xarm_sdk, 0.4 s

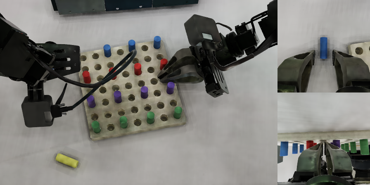R 342 -45 28, -16 82 -55, -98 -17 2, 2. L 380 183 22, 48 2 -88, 5 -100 0, 30. Camera -1 5 702, 42 0 -91, 0 -100 0
right.set_servo_cartesian([342.4, -45.4, 27.9, 177.7, 56.6, -82.0])
right.set_gripper_position(24)
left.set_servo_cartesian([380.2, 182.9, 21.9, 179.8, -28.5, 2.7])
left.set_gripper_position(380)

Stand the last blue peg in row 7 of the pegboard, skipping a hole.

right.set_servo_cartesian([336.1, -46.7, 15.4, 176.3, 55.0, -82.1])
right.set_gripper_position(23)
left.set_servo_cartesian([380.0, 183.6, 12.2, 180.3, -28.9, 1.8])
left.set_gripper_position(0)
